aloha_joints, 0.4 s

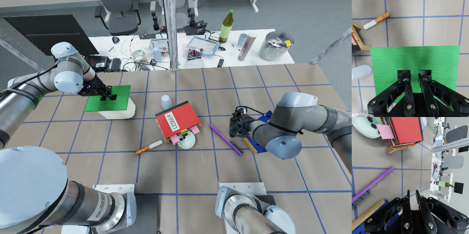R joints 68 -98 118 30 73 72, 449 -326 210, 67 3 -74, 74 3 67, 21. L joints -75 -107 -90 -73 90 196, 612 404 207, -1 -1 -100, -1 100 -1, 24. Camera 181 -34 810, 42 3 -91, -2 -100 -5
[-1.306, -1.876, -1.572, -1.270, 1.578, 3.416, 0.28, 1.188, -1.709, 2.054, 0.519, 1.269, 1.256, 0.24]

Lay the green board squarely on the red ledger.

[-1.348, -1.830, -1.547, -1.336, 1.579, 3.375, 0.00, 1.188, -1.709, 2.054, 0.519, 1.269, 1.256, 0.25]
